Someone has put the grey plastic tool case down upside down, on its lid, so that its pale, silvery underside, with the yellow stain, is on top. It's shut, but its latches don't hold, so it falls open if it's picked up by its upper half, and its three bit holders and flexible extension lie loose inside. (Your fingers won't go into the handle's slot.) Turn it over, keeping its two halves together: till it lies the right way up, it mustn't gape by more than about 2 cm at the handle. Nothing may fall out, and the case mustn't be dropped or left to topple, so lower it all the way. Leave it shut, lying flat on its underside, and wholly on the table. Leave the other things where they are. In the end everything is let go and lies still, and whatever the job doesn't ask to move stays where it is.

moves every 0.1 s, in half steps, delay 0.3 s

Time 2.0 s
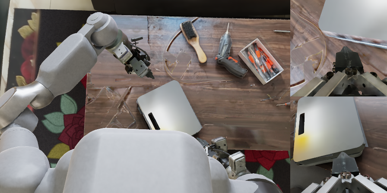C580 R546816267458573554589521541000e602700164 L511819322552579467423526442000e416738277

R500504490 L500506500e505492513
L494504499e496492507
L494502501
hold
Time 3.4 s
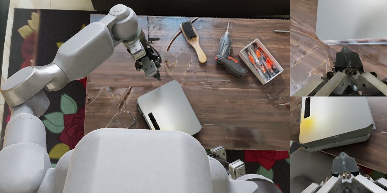C580 R545820260456574550587523543000e603698164 L515822321542582460413524458000e425733289

R497544530502500501500 L501548506497502503500
R495542532 L508546492
R493536530 L507538488495500503500
R489520531 L508524480e516496506
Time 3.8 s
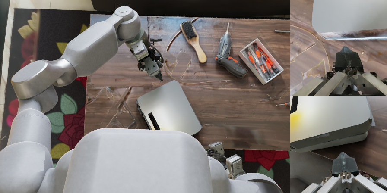C580 R545830265455574550587523544000e601708168 L518832322542580458412523457000e432731293

R487510530 L514512474e499496504
R486502528 L509504475
R488500526 L513500476
R492496520 L510498483
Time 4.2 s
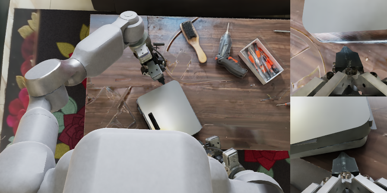C580 R544835270455574551587523544000e599714171 L520837319541580456412521456000e437732293

R496492517 L510498483
R498484517 L511492485
R498476519 L515484486e494490508
R497478531504494501500 L502486491496494499500e479490505
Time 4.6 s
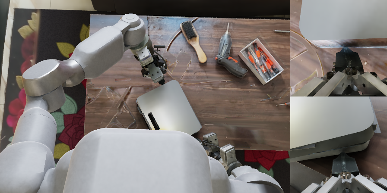C580 R542836271455575549587523544000e598716172 L520837318540581457412520456000e435731293

R496482544506486501500 L485490497494486501500
R494484561509474502500 L465494500491476504500
R491488568508468500500 L459494501487470505500
R493488576510466500500 L457492500486468503500
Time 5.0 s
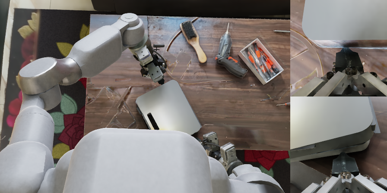C580 R542835273453575547584523548000e601717176 L517836319541581458415518450000e431730294

R487486577510466500500 L461490501486468501500
R488486579508466500500 L465488500486468501500
R484484580509466502500 L467488500486468501500
R483484582509466502500 L469486499485468499500
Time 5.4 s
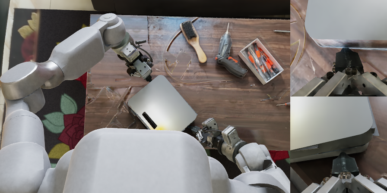C580 R540834283442573536570521569000e608722189 L505836321547579462429508430000e420730290

R481484583509468502500 L469484499485468497500
R477480586509468502500 L473482500487466497500
R474480582509468502500 L478484501487468497500
R479484560507480503500 L493486496491482496500
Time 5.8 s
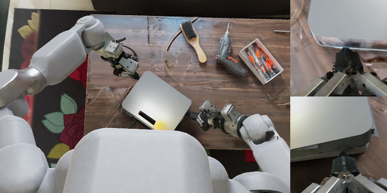C580 R538833295434572522550519585000e611728207 L494835323554577467449498414000e410730284

R480484552507486504500 L500486498493486496500
R475486543505482505500 L502484500492484494500
R472484548505484505500 L498484500495484495500
R475484543505486503500 L501486498495486495500
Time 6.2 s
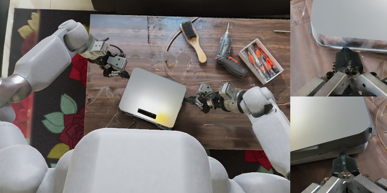C580 R536832305431572512534517593000e610733222 L487833324559575472466492406000e402729279

R480486527503492503500 L511486495497492495500
R479486525503494503500 L512488497497494495500
R480488521503492503500 L514484499497494495500
R479486524503492505500 L512486499497494495500
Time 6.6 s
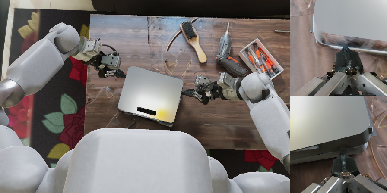C580 R534831311430571507525516595000e609735229 L484833324562574475475488404000e399729276

R478488522503494503500 L512486499499496494500
R478488522503494503500 L512486499499494496500
R478486520503492503500 L512486499497494497500
R481488515503496503500 L516486498499498494500
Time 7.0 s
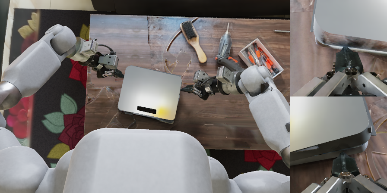C580 R533830314430571503520515597000e607735234 L482832324564573477480486403000e397728274

R482490512 L518488498
R483490506 L520490497
R483490506 L520490497
R483490506 L520490497
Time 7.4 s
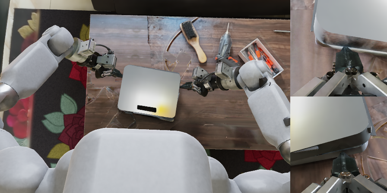C580 R532830316430571502517515597000e607736237 L481831324565573478484486402000e396728273

R483490506 L518490498
R483490506 L518490498
R483490506 L518490498
R483490506 L518490498
R483490506 L518490498
R483490506 L518490498
R483490506 L518490498
R483490506 L518490498
R483490506 L518490498
R484500510 L519500502
R484510512 L520510506
R484514512 L519516504
R482510512 L517514502
R490508509 L506512501
R497506505 L498510500
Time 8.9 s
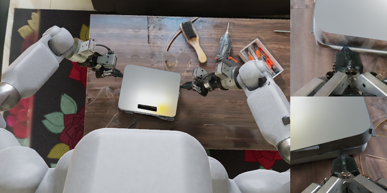C580 R533832317430571502517515597000e606737238 L482833325566572479484486402000e398729274

R499506502 L498510500
R501508504 L496514501
R497504505 L498510499
R493498504 L500506498
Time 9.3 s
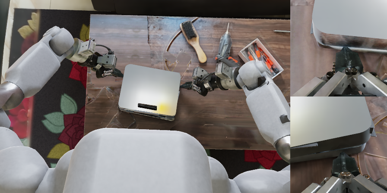C580 R533835317429570502517514598000e604737239 L482836326567571478483486402000e400730275

R483496506 L509504496
R477498507 L517504494
R479496507 L515500494
R481492507 L513496495
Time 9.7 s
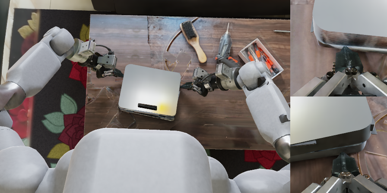C580 R533836317429570502517514598000e604738239 L482837326567571478483486402000e401731275

R481484507 L514490497
R481476509 L514482499
R483458516 L515464505
R485444522 L517450512
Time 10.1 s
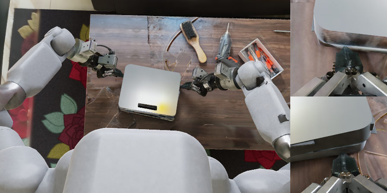C580 R533836317430571502517515597000e603738240 L482837326566572479484486402000e401731275

R485456522 L519462512
R483474516 L518480506
R481486507 L516492496
R481486507 L516492496
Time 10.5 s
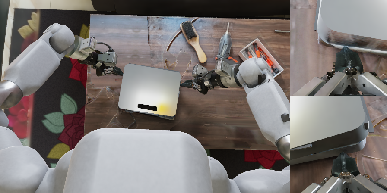C580 R533830319430571502517514597000e605737239 L482831328565572478483486402000e399729275

R481486507 L516492496
R481486507 L516492496
R481486507 L516492496
R481486507 L516492496
R481486507 L516492496
R481486507 L516492496
R481486507 L516494496
R481486507 L516494496
R483486506 L516492496
R483468516 L516476506
R486452526 L518458516
R488434544 L520440534
R489426556 L523432546
